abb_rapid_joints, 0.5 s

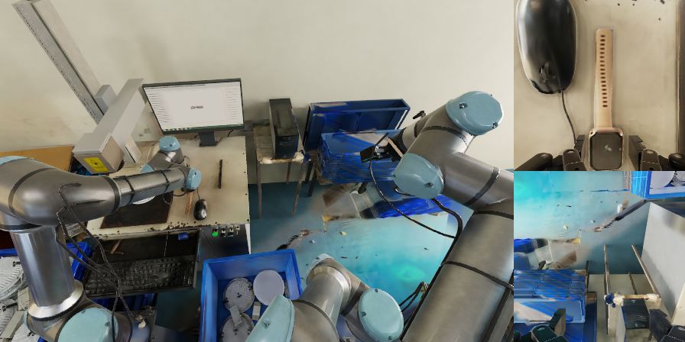R joints 44 -127 111 -94 -70 -42, 370 -448 431, 48 0 -88, 1 100 0, 87. L joints 66 -61 102 -131 -90 -25, 599 261 28, 0 0 -100, -2 100 0, 50. Camera -69 -67 928, 65 -2 -76, -5 -100 -2
T_ROB_R: MoveAbsJ [43.9,-127.3,110.6,-94.4,-70.2,-41.7], vmax, fine, tool0;
T_ROB_R: g_MoveTo 87.3;
T_ROB_L: MoveAbsJ [66.0,-61.2,102.5,-130.9,-90.2,-25.1], vmax, fine, tool0;
T_ROB_L: g_MoveTo 49.6;

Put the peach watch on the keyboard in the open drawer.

T_ROB_L: MoveAbsJ [66.1,-59.6,103.1,-133.0,-90.2,-25.0], vmax, fine, tool0;
T_ROB_L: g_MoveTo 49.1;
